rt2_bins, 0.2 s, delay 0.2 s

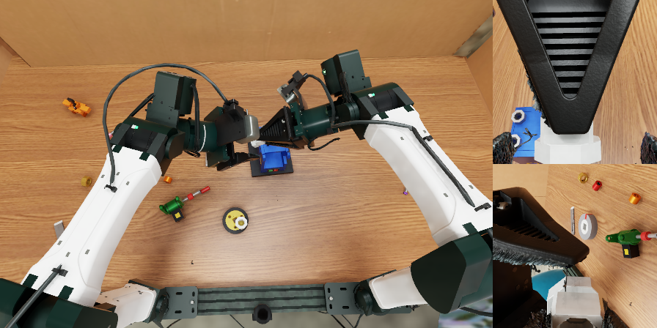R 319 -7 278, -5 89 -44, 17 -43 -89, 24. L 313 19 272, 15 -84 -52, -99 -9 -14, 63. Camera 62 39 785, 37 -2 -93, -3 -100 1

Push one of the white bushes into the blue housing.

0 128 128 128 128 128 128 255 128 129 128 128 128 128 77
